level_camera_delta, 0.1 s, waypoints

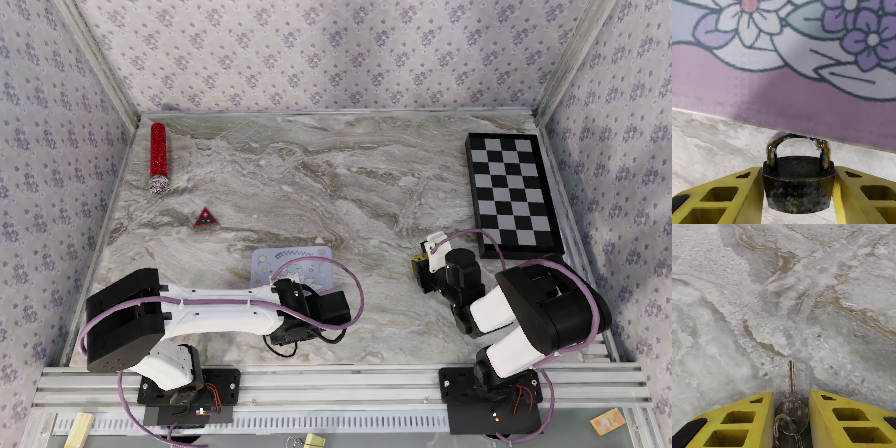R 194 942 460, -33 54 78, 92 -1 40, 16. L -99 917 288, -11 96 27, 97 4 24, 31. Camera 952, -1 86 51, 100 1 0

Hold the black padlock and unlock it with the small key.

R501504498498499499495 L505498491476501494469
